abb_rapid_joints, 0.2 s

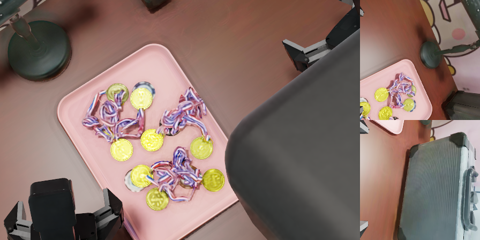R joints 57 -10 -3 -141 -7 28 4, 260 -224 148, 80 15 -58, 17 -99 -1, 107. L joints 48 28 -2 -151 4 54 -6, 257 206 150, 64 -23 -73, -46 -88 -12, 107. Camera 132 101 946, 14 -11 -98, -60 -80 0
T_ROB_R: MoveAbsJ [56.5,-10.1,-3.0,-140.9,-6.7,27.8,4.3], vmax, fine, tool0;
T_ROB_R: g_MoveTo 106.6;
T_ROB_L: MoveAbsJ [48.3,27.9,-1.7,-150.5,4.2,53.7,-5.8], vmax, fine, tool0;
T_ROB_L: g_MoveTo 106.6;

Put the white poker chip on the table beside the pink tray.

T_ROB_L: MoveAbsJ [40.5,35.2,-6.7,-152.8,3.0,64.0,-8.6], vmax, fine, tool0;
